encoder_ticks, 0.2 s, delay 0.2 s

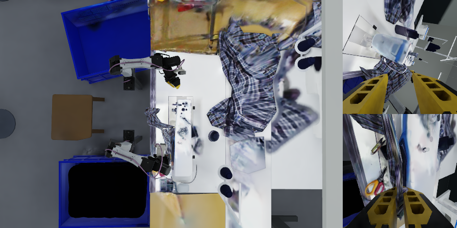R joints -21 77 85 -76 -21 -108, 285 -295 273, 47 19 -86, 88 -2 47, 7. L joints 5 80 71 -45 55 -56, 332 142 275, 41 -79 -46, 44 -28 86, 47. Camera 301 -64 2017, 0 2 -100, 100 0 0
1814,2919,3020,1187,1815,820,7,2110,2953,2853,1533,2677,1405,47

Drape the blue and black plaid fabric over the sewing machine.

1808,2919,3020,1189,1791,799,0,2075,2892,2981,1307,2555,1161,47
